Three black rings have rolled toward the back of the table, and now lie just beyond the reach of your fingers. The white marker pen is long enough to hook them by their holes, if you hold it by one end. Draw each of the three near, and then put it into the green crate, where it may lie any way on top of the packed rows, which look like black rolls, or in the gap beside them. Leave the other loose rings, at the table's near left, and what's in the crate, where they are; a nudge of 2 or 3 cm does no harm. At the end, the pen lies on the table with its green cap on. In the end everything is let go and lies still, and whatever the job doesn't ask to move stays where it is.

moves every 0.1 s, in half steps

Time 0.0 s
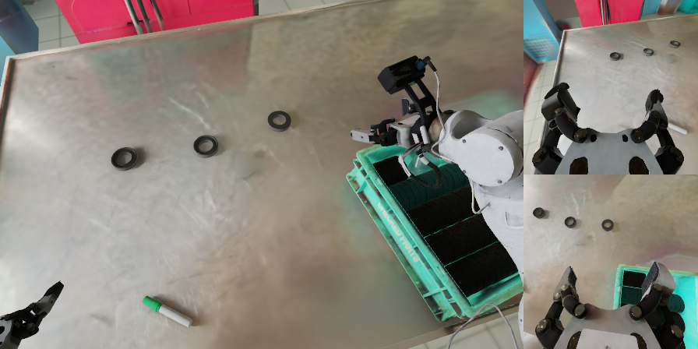C560 R556625353460561569587502549121e617632257 L394645282499524597600501501120e438676174

R487506493498500510494
R473514484496498518494
R459524472492498525491
R452528469489498530494e514520472
R448532466487498532491e510522475
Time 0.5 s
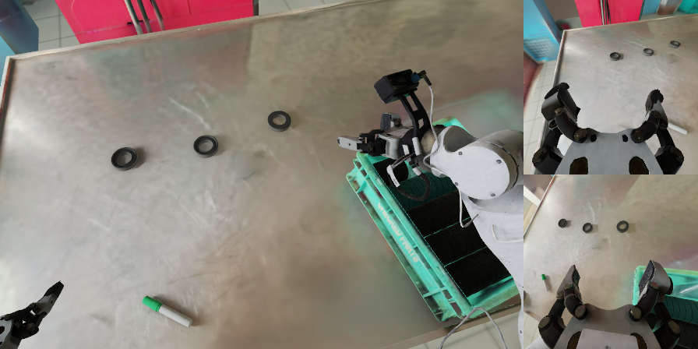C560 R547629348447554565584523549109e618636253 L394645282499524597600501501120e438676174

R453534465485500531493
R447532462481498531491
R447530462479498530494
R449526464479500528491
R449528464477500528493
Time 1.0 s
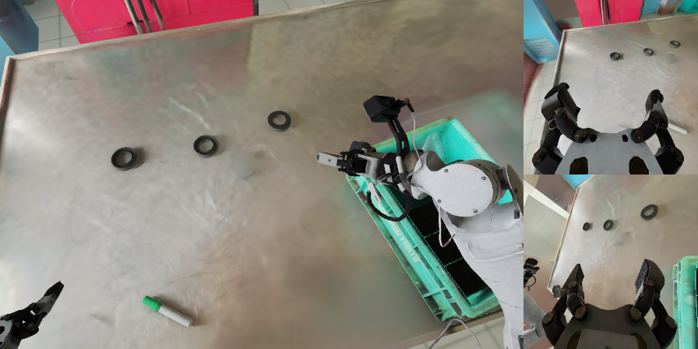C560 R534635339433549556574553542096e615645249 L394645282499524597600501501120e438676174

R447528462474500527491
R447528462472500524494
R447526462472502523491
R447526462472504523494
R448526460471502520491
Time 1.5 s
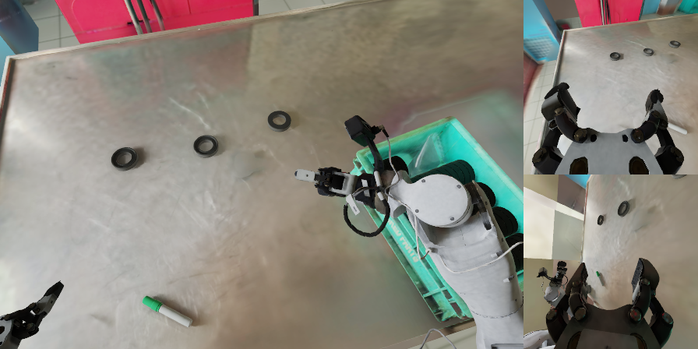C560 R521642330424546546560576524082e608655247 L394645282499524597600501501120e438676174

R448526460469502520494
R449524460469506518490
R448526458468506515493
R448524458468506515491
R448524458466506513494
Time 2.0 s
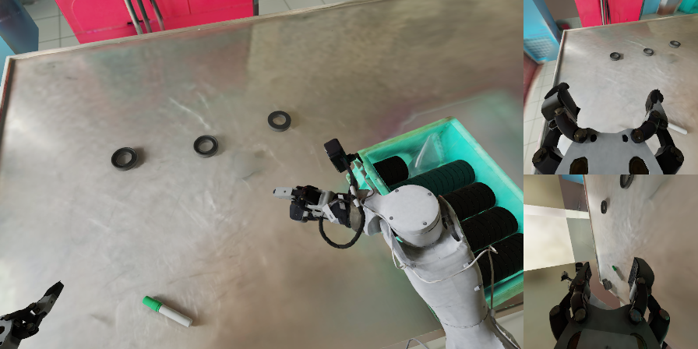C560 R508649320420547537549587496069e601662246 L394645282499524597600501501120e438676174

R448526456465508511491
R448524456467510511494
R455538455462514506491e568432525
R450546448456516505493e538450523
R448546447454518502491e509472523
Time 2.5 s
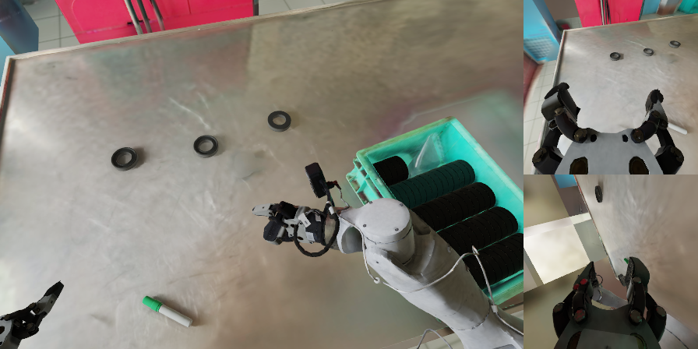C560 R496654310418549531538586466055e605656248 L394645282499524597600501501120e438676174

R448544447455516500494
R448534449461516500492
R449524452467516503494
R451522454469516503500
R453526455467518501500e474504515
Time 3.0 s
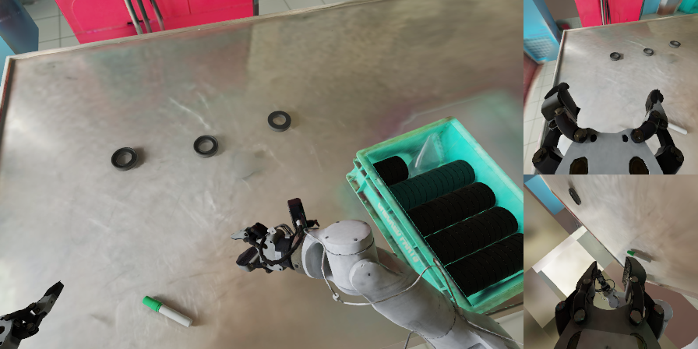C560 R484662299423557526528569433046e596662250 L394645282499524597600501501120e438676174

R455526453467520499500e483490523
R460526458472520496500
R457524455472520498500
R457524455472520498500
R459524456472522498500
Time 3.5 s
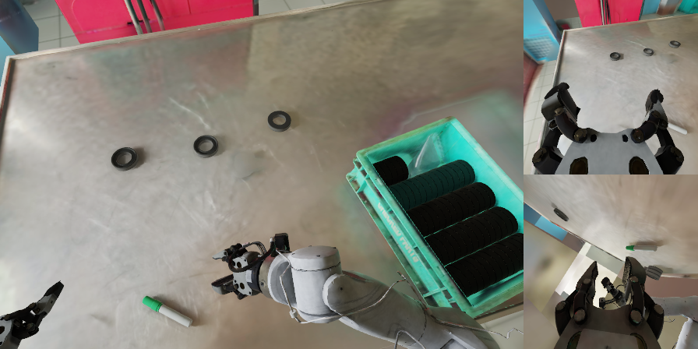C560 R474668289429566526513548413046e586664253 L394645282499524597600501501120e438676174

R461526456470524497500e452510506
R461528456470524495500e453504510
R463526463475524494500
R462524461475524494500
R464526461475526492500e449500507
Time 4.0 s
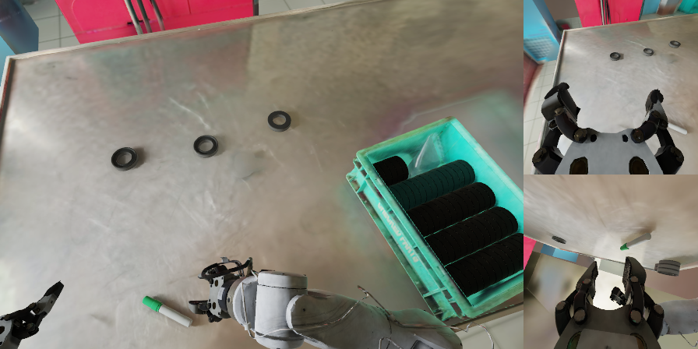C560 R465675280439575524491524403046e573667253 L394645282499524597600501501120e438676174

R464528459477528493500e454492514
R469526466479526493500
R480514477487514495500
R482514482489514495500e480484518
R482518482487518495500e480478526
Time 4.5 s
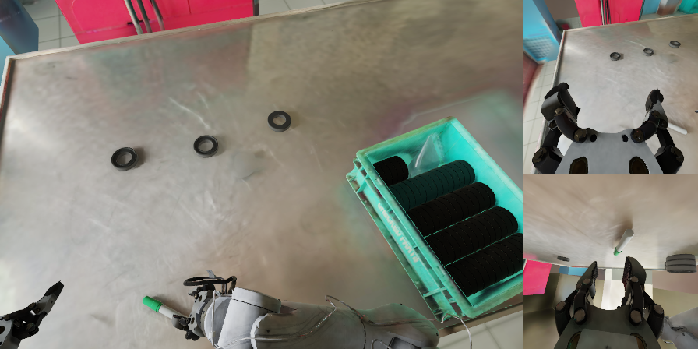C560 R459680273447582523472508404046e564665255 L394645282499524597600501501120e438676174

R482516482489516495500
R490508488495510497500
R492508490495508497500e491478523
R492510490495510497500e493470531
R493508496497508495500
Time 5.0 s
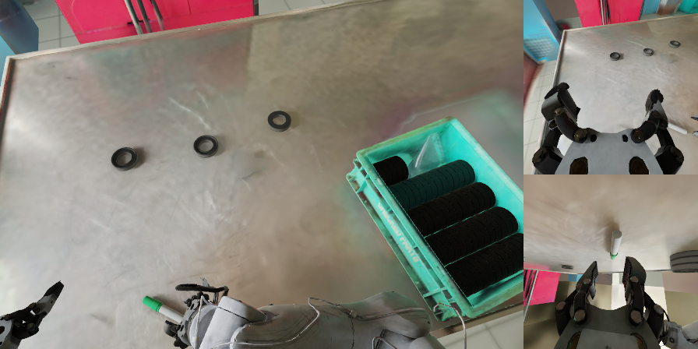C560 R456683270451585522462503407046e560660260 L394645282499524597600501501120e438676174

R492508492495508497500
R492508492495510497500
R492508490495510497500e490470526
R493506494497506497500e497464532
R499502506
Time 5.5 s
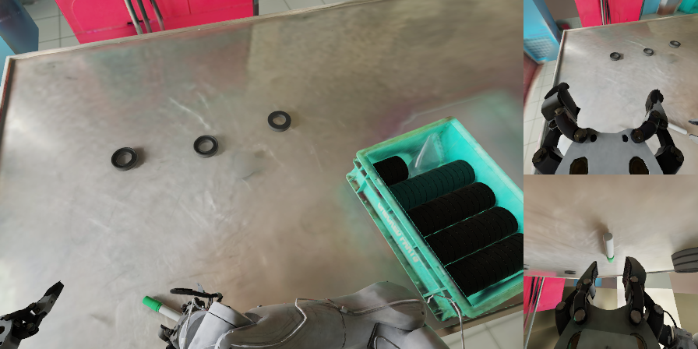C560 R454684267455587522456500410046e557656263 L394645282499524597600501501120e438676174

R501502504
hold
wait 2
R500516502
R499532504
R502546502498498500500e517498506
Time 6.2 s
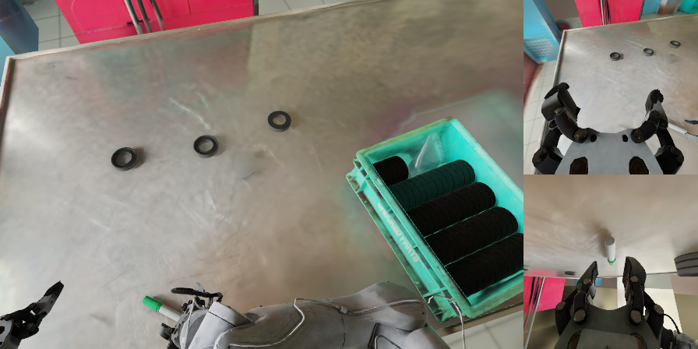C560 R454687268455586522456500410046e558656263 L394645282499524597600501501120e438676174

R502550500e519492508
R505540507502498498490
R503528503500498498490
R502516498500498498460
R502508498500500500463e503494505
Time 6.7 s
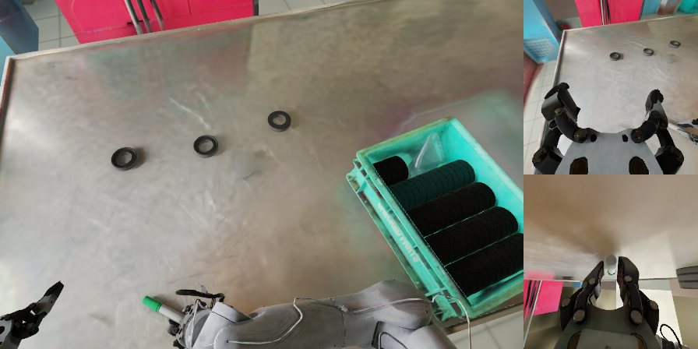C560 R454695268454586521458500409020e560656264 L394645282499524597600501501120e438676174

R500504498500500500477e503494507
R502502500500500498483
R502502498500500500483
R502502498498500500483
R502484498
R500466500
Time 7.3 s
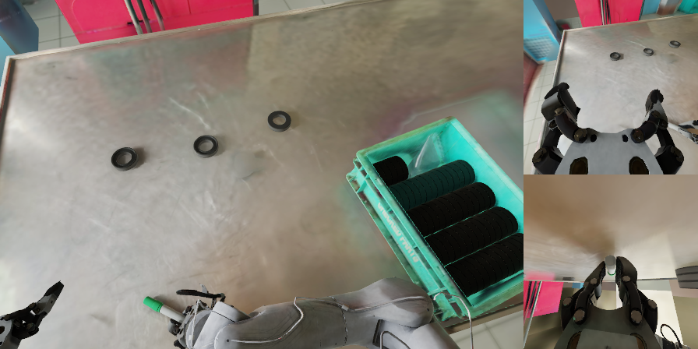C560 R455694268455587521458499409017e560654265 L394645282499524597600501501120e438676174

R496438501
R496422501e488448536
R494446501e493458529
R497478505
hold
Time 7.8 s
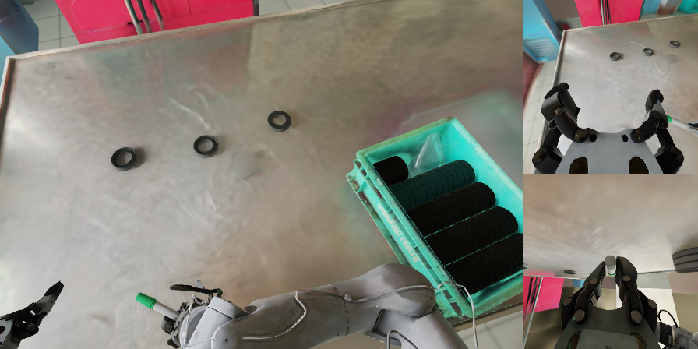C560 R454684268455587521458499409017e559647270 L394645282499524597600501501120e438676174

hold
hold
R507496516505494495490
R514494530510490490490
R521490552516488485490
R525490561517484481490e508428537
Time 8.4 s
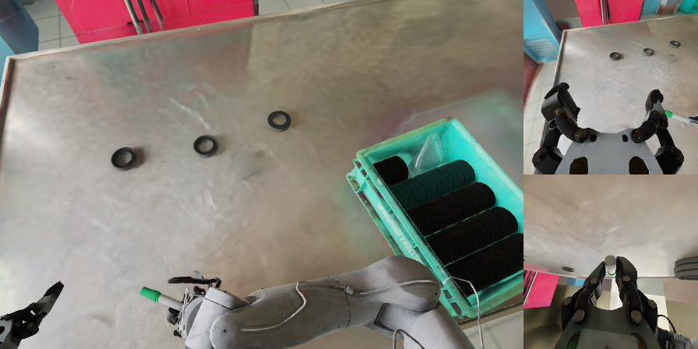C560 R457683274460589523466509406017e560643272 L394645282499524597600501501120e438676174

R528488568517482479490e508416539
R530482576521482478490
R529484570521482480490
R528486566519484480490
R528488566519484480490e502428517
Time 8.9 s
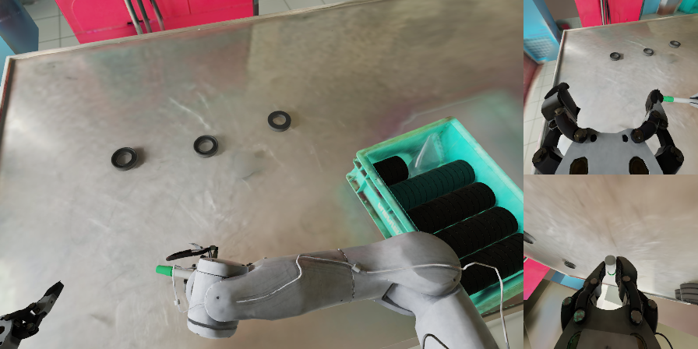C560 R464680290472591531486529405017e561628278 L394645282499524597600501501120e438676174

R528486566519482480490e502420517
R531482572521482478490
R529482570519484480490
R528484568519484480490
R530486566519484480490e500444502
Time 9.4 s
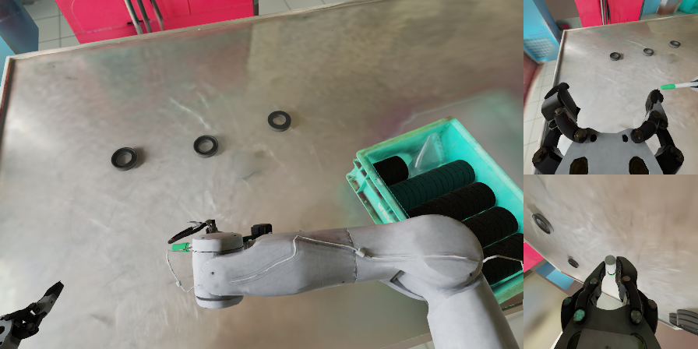C560 R471677306482589542509544411017e562615281 L394645282499524597600501501120e438676174

R530486566519482480490e500438502
R529482570521482478490
R528482568519482478490
R527486563519482480490
R527484563519482480490
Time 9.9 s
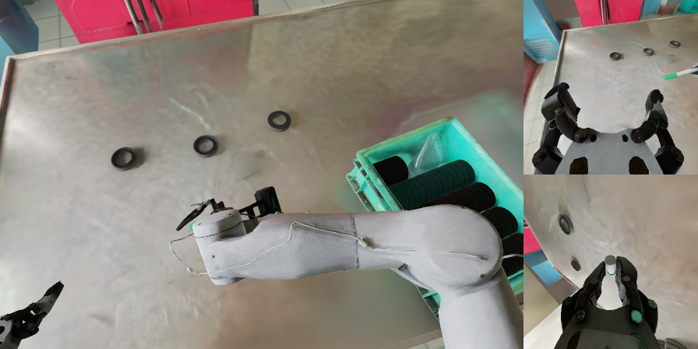C560 R479674322491583555534554423017e562605281 L394645282499524597600501501120e438676174

R529486564517482479490e499464496
R528484566519484480490e499466496
R530482568521482478490
R527486563519482480490
R529488562517482479490
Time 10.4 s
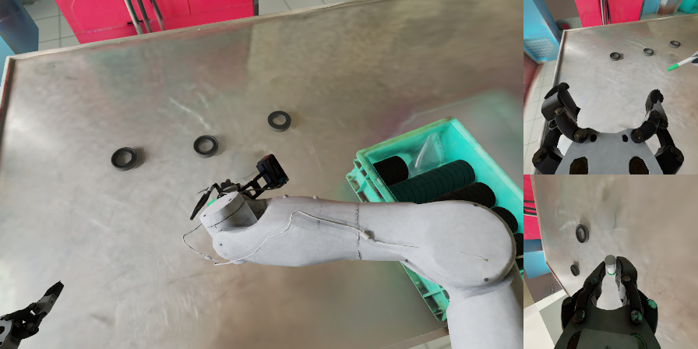C560 R486671338495575566556557440017e563599280 L394645282499524597600501501120e438676174

R531488564517482479490
R531486564517484479490
R533486565519484480490
R531486564519482480490
R533490563517482479490
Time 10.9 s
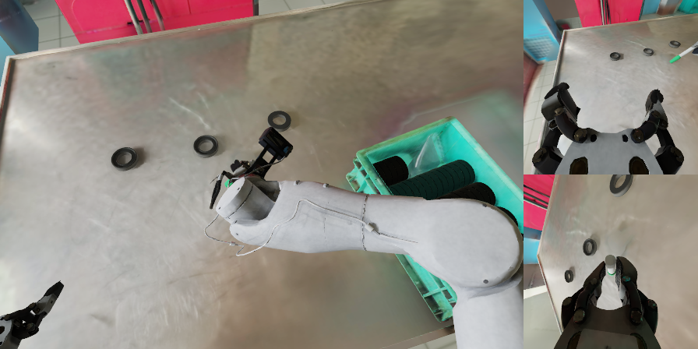C560 R493668354496564577575553461017e564597280 L394645282499524597600501501120e438676174

R531488564517484479490
R531488564517484479490
R531488564517482479490
R531490562517482477490
R531490562519484478490e504506501
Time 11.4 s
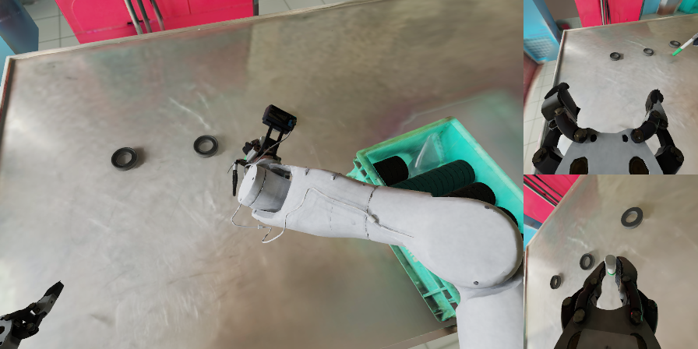C560 R500665370493552585589541482017e564596280 L394645282499524597600501501120e438676174

R529490562519482480490e503510503
R531498562517482481490
R535498563517484479490
R533498563517484477490
R529498562517482477490
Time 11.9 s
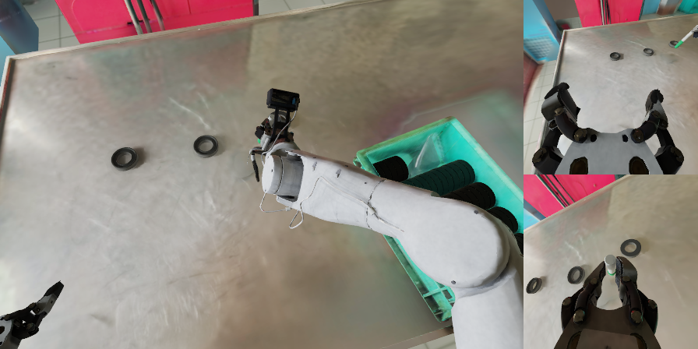C560 R506663386486539591597525504017e564598280 L394645282499524597600501501120e438676174

R531500562517482477490
R531500556515486481490
R526502547512488484490
R518502539511490486490
R512504521506494491490
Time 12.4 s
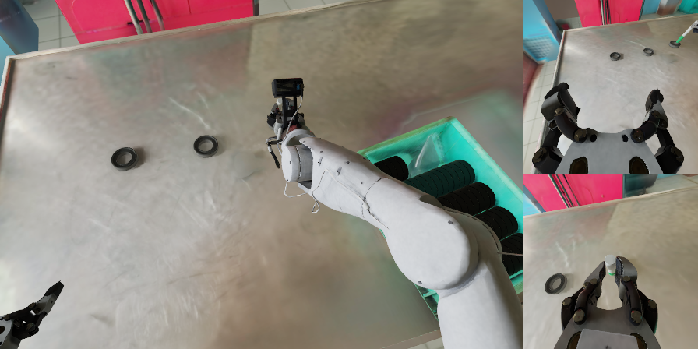C560 R512662398480531593598510518017e561603281 L394645282499524597600501501120e438676174

R507506516504494493490
R508504518506494493490
R510504519506496493490
R507506514503496495490
R505502513503496495490
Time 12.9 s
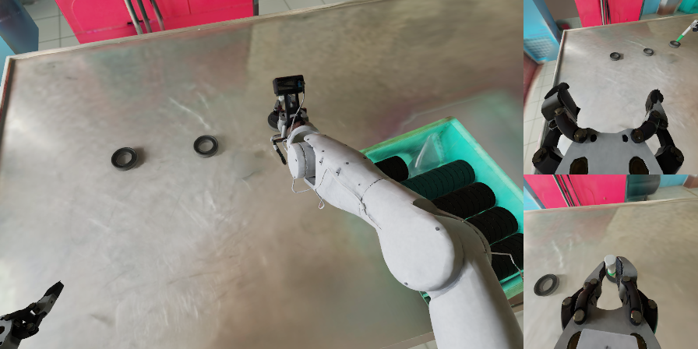C560 R514662403477528593597504523017e559607281 L394645282499524597600501501120e438676174

R507502514505496495490
R505502513505496495490
R506506512503496495490
R503504507
hold
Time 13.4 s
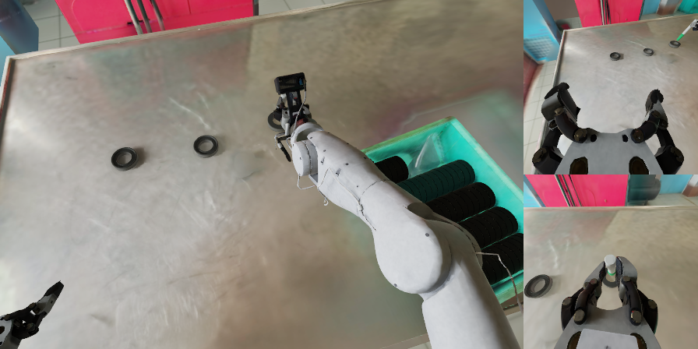C560 R515662405475526593597500526017e558611281 L394645282499524597600501501120e438676174

hold
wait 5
R500514500
R500528500
R502538498498500500490
R502538498
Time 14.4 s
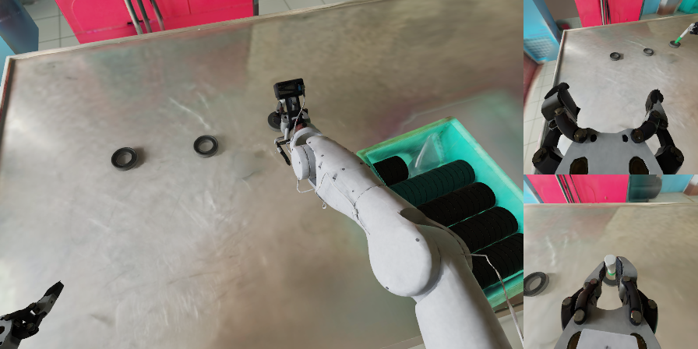C560 R515668405475527593597500526017e558614280 L394645282499524597600501501120e438676174

R503522488492500498490
R501508476484498497490
R502492464477494495490
R502492455469494491490
R501492451468494489490
